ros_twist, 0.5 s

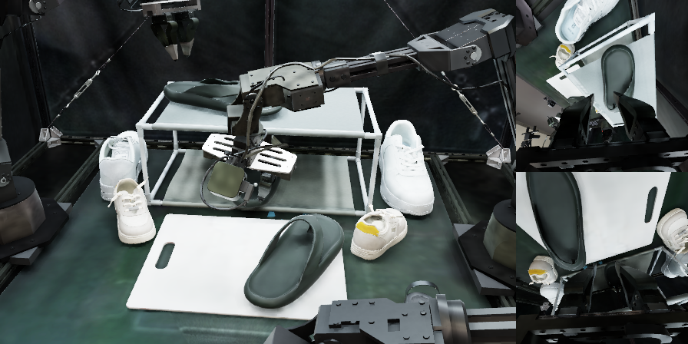R 0 10 129, 27 5 -96, 23 97 11, 38. L 273 184 302, -15 -12 -98, 91 -40 -9, 38. Camera -745 -72 582, 88 8 -48, 9 -100 1

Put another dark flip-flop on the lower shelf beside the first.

right_twist: {linear: {x: -0.075, y: -0.027, z: -0.014}, angular: {x: 0.00, y: 0.07, z: -0.14}}
right_gripper: {position: 0.038}
left_twist: {linear: {x: 0.000, y: 0.000, z: 0.000}, angular: {x: 0.00, y: 0.00, z: 0.00}}
left_gripper: {position: 0.038}
